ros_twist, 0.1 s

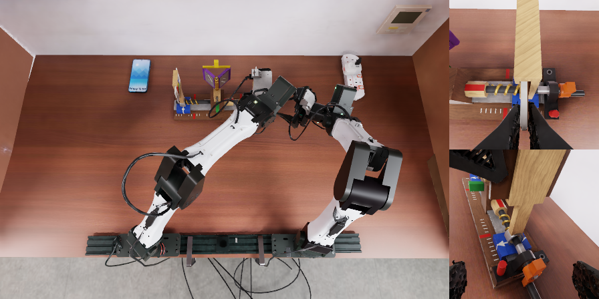R 458 -199 140, 49 81 -33, 87 -42 25, 79. L 467 -100 173, 71 0 -70, 1 -100 1, 4. Camera 38 5 903, 31 0 -95, 0 -100 0

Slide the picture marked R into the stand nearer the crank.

right_twist: {linear: {x: 0.000, y: 0.000, z: 0.000}, angular: {x: 0.00, y: 0.00, z: 0.00}}
right_gripper: {position: 0.078}
left_twist: {linear: {x: 0.000, y: 0.000, z: 0.000}, angular: {x: 0.00, y: 0.00, z: 0.00}}
left_gripper: {position: 0.032}
